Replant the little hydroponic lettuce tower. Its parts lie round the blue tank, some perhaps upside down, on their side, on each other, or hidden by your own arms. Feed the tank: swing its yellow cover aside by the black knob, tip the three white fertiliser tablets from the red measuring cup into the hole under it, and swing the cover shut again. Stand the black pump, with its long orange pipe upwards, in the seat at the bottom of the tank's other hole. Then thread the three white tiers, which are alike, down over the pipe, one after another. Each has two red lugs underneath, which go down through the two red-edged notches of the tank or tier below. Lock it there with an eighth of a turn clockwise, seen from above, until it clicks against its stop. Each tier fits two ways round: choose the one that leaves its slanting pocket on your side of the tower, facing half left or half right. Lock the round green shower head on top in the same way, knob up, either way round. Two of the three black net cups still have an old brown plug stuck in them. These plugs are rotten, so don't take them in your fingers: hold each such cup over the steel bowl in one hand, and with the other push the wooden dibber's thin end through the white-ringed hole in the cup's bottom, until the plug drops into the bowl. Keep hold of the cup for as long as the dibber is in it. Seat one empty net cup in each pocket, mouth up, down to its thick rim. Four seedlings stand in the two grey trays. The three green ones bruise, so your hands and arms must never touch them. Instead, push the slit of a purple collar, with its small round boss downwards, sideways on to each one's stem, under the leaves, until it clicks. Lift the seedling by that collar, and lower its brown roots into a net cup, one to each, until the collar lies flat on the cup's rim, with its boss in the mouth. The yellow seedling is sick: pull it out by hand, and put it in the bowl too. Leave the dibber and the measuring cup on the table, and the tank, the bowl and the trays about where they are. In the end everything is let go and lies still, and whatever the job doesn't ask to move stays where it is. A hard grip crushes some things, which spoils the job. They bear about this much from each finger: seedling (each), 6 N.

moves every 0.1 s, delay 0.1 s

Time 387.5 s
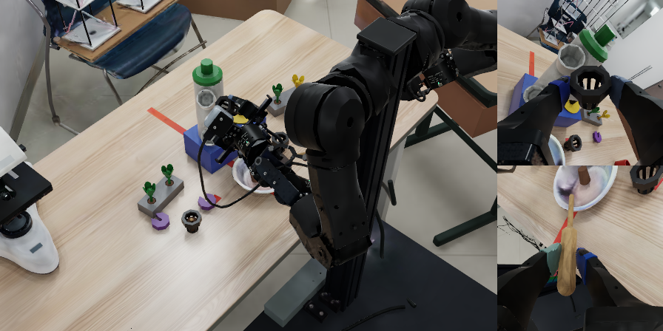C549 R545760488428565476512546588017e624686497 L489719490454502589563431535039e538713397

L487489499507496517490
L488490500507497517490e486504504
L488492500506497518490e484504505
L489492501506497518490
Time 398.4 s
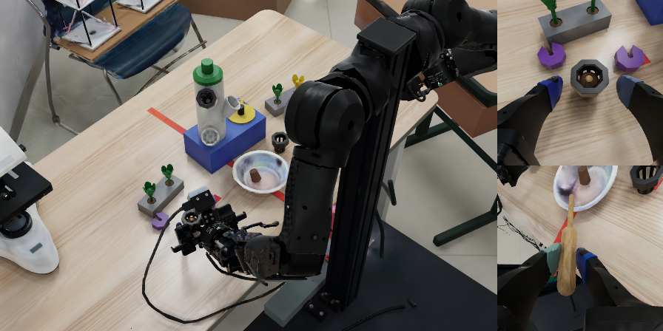C549 R545760488428565476512546588017e624686497 L473770455454548575585500552058e518707387

L498504505
L498504504
L499502502501501500460
L500501501501501499460
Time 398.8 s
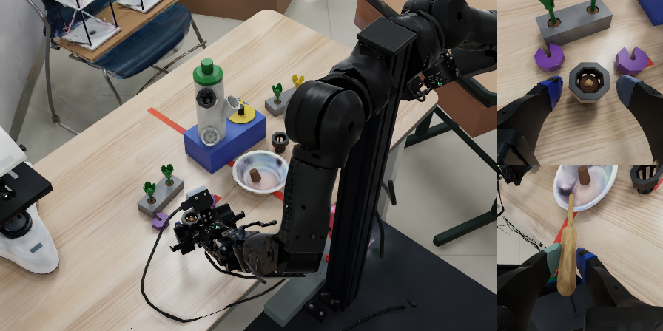C549 R545760488428565476512546588017e624686497 L472772457454548575585500552052e518708389

L500500500500500500460
L500500500500500500461
L500500500500500500461
L500500500500500500461
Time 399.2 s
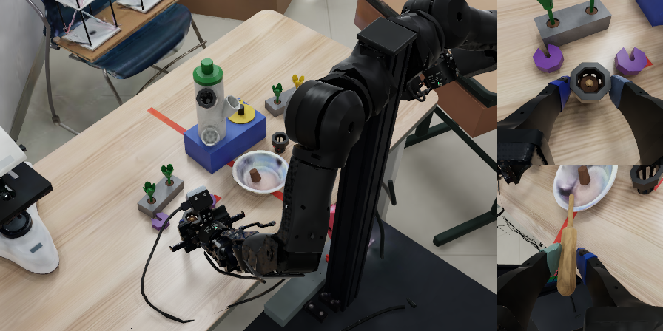C549 R545760488428565476512546588017e624687496 L472772457455548575586499552040e517708389

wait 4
R501506500505499505490 L499489499
R502513499509498510490 L498479498
R505517497509498511490 L503469502500499496490
R504516498510498512490 L507466506499498491490
R504515501510499512490 L515473514500498486490
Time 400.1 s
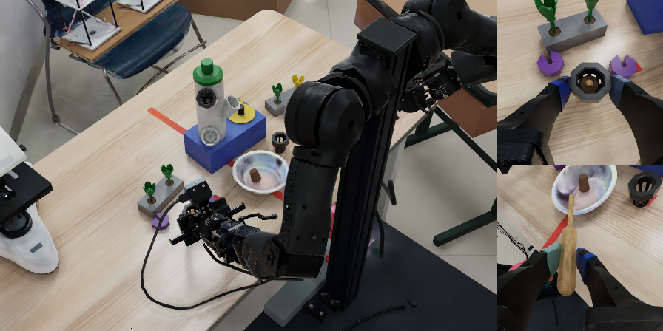C549 R544763489419556481502534594017e624689493 L473765457457551574585496552040e517705385

R504516500510500511490 L517484517500497484490
R502510501506500506490 L518491517500497482490
R501505501 L517491517500497482490
R499501502 L515490517499497483490
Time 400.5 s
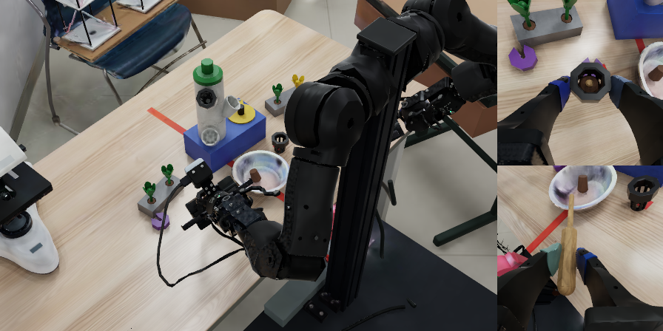C549 R545767489414548486498524597016e623693489 L481760463468563571580477556040e518703383

L516490518500497482490
L517492518500498482490
L518493517499498482490
L517496516499497482490
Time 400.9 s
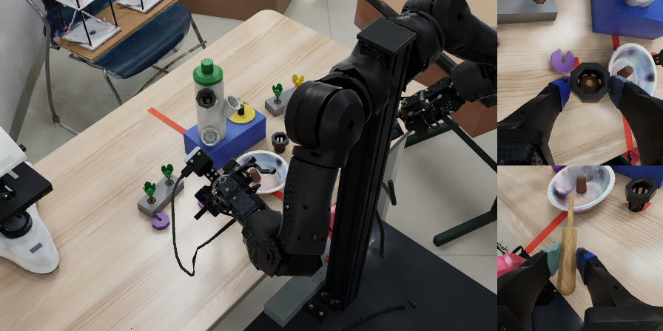C549 R545768490413548486498524597016e623693489 L488757468483571568569459560040e517706387

L517497516499497482490
L518499516498497481490
L517500516498497481490
L517502516498497481490
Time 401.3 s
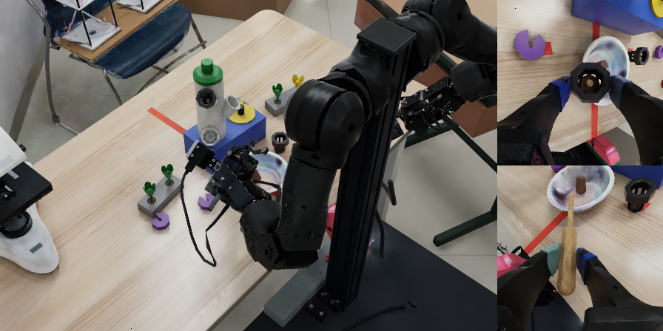C549 R545768490413548486498524597016e623693489 L495756475500575566553444563040e516709392

L517504515498497481490
L518505515498497481490
L518505515498497481490e508510522
L518506515498497481490e510510524
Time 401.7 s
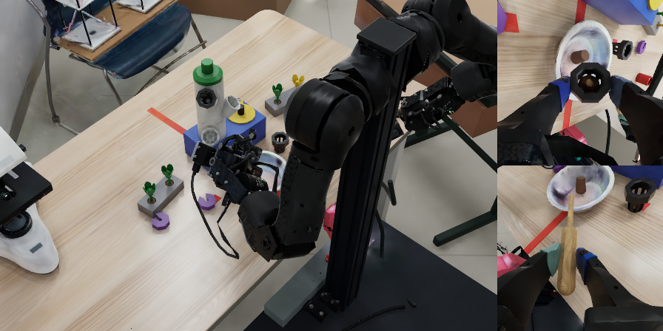C549 R545768490413548486498524597017e623693489 L502758481518574564534434567040e516713400

L516507515498496481490
L508505508498497489490
L507504508499498490490
L509503509499498489490
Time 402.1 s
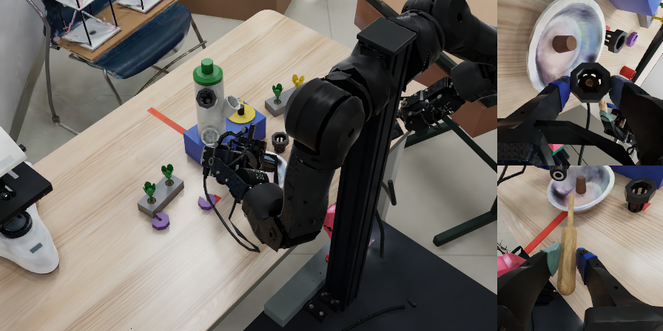C549 R545768490413548486498524597017e623693489 L508760485532571563518430569040e519716407

L510504510499498488490e509504518
L506502505499498493490e510504514
L504502505499498494490
L504502504499498494490
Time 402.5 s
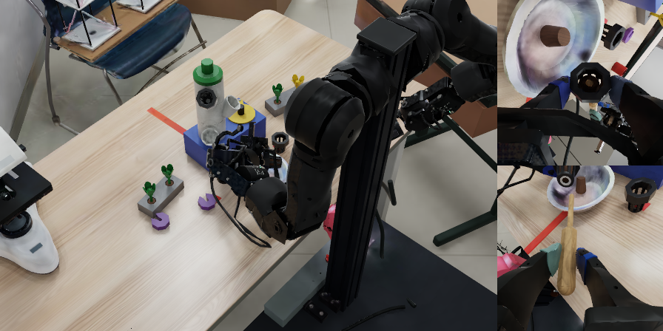C549 R545768490413548486498524597017e623693489 L512761488539567563508430570040e521717413

L505503505499498493490
L505501506500498493490
L504501506500498493490
L504502505499498493490
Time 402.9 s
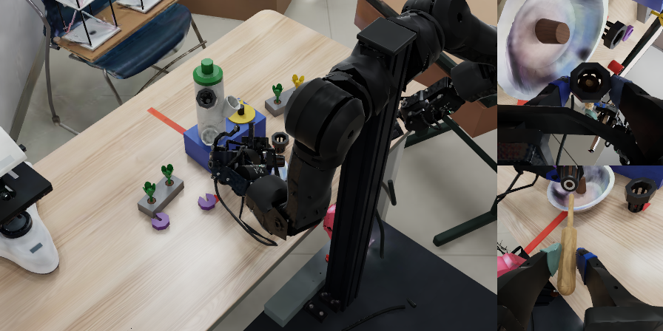C549 R545768490413548486498524597017e623693489 L514762490544564563501430571040e521717415

L502501503499499496490
hold
hold
hold
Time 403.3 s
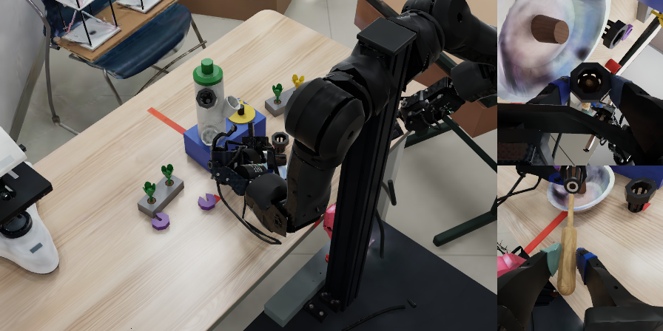C549 R545768490413548486498524597017e623693489 L514763491546563562498431572040e521717416

hold
R497499500
R494499499
R492498499
R491498499
R491498500
R492499501
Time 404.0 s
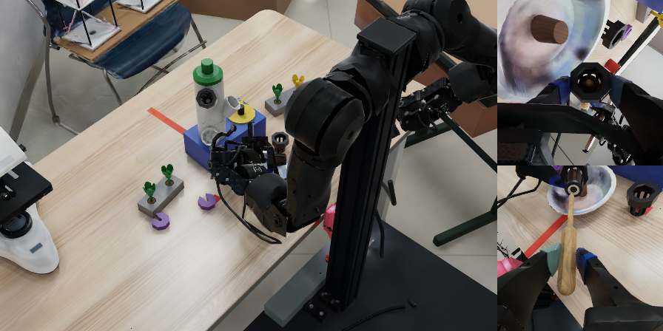C549 R542767489414548486497524597017e622694489 L514763491546563563497431572040e521717417

R493499501
R492499500
R492499500
R493498500
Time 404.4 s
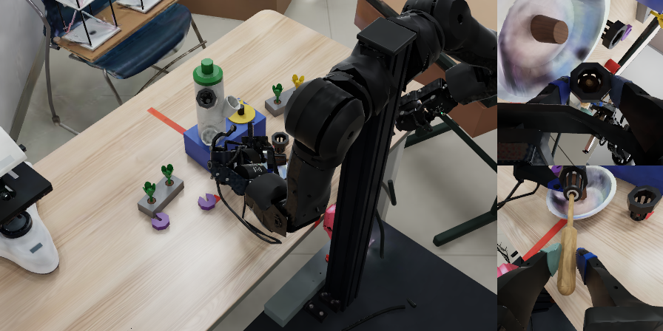C549 R540768490414548486498524597017e621696489 L514763491546563563497431572040e521717417

R493498500
R492498499
R492498499
R492499499
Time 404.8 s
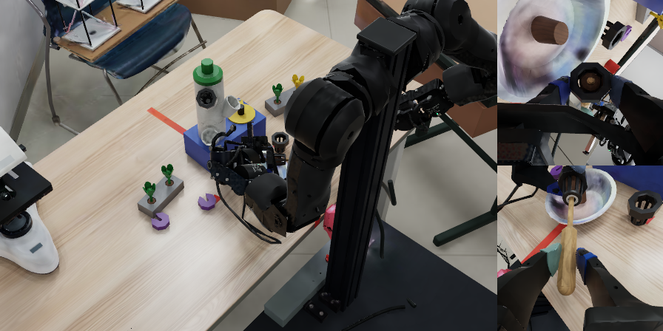C549 R538767490414548486498524597017e620697489 L514763491546563563497431572040e521717417

R492499500
R493499500
R493499500
R492499500
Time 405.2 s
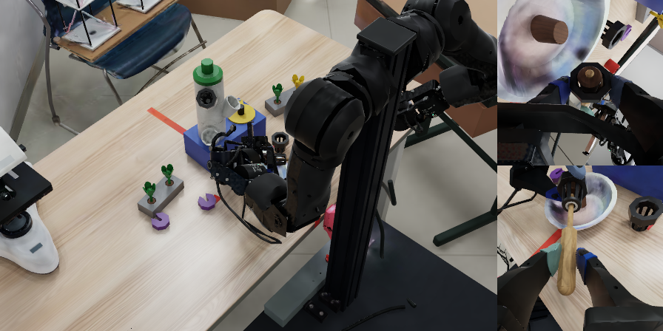C549 R535767490413548486498523597017e619698488 L514763491546563563497431572040e521717417

R493499500
R493499500
R492499499
R493499500
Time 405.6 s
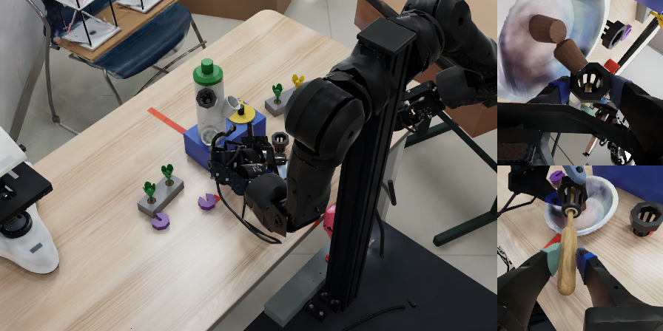C549 R532767489413548486497524597017e618699488 L514763491546563563497431572040e521717417

R493499500
R493499500
R493499500
R496500500
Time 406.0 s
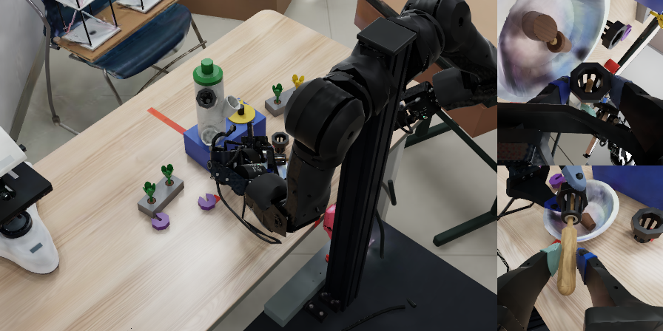C549 R530767489413548486497524597017e616701488 L514763491546563563497431572040e521717417

hold
hold
hold
R511499501
R522498501
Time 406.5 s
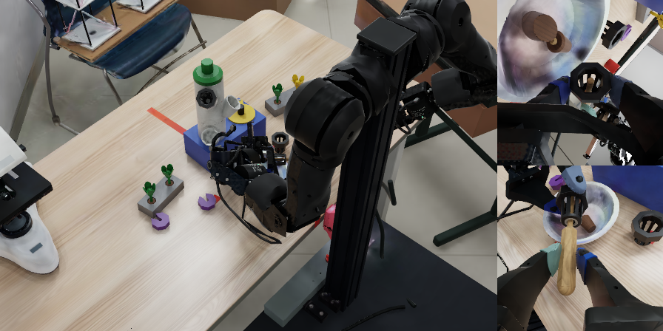C549 R529767489413548486497524597017e616701488 L514762491546563563497431572040e521717417

R519500500
R516500500
R516500501
R519501500
